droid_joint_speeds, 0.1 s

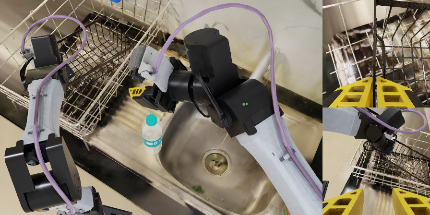R joints 47 90 106 -47 -31 -29, 230 135 403, 14 89 -44, 98 -6 19, 30. L joints 27 84 65 -32 -12 -25, 333 440 179, 45 46 -76, 80 -58 12, 3. Camera -85 10 922, 46 11 -88, 23 -97 0

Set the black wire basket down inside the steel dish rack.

[0.00, 0.00, 0.00, 0.00, 0.00, 0.00, 0.67, -0.03, 0.05, -0.25, 0.21, -0.02, -0.02, 1.00]
